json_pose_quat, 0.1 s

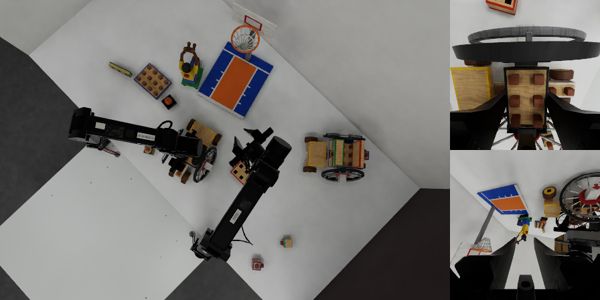R 394 -104 239, 18 72 -67, -98 8 -19, 36. L 220 -8 77, 3 -20 -98, -96 -27 2, 63. Camera 244 -179 1233, 8 7 -99, 71 -70 0
{"right": {"position": [0.394, -0.104, 0.239], "rotation": [0.351, -0.647, 0.644, 0.208], "gripper": 0.036}, "left": {"position": [0.220, -0.008, 0.077], "rotation": [0.070, 0.792, -0.602, 0.075], "gripper": 0.063}}

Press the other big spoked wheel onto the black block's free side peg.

{"left": {"position": [0.220, -0.006, 0.076], "rotation": [0.061, 0.794, -0.600, 0.072], "gripper": 0.022}}
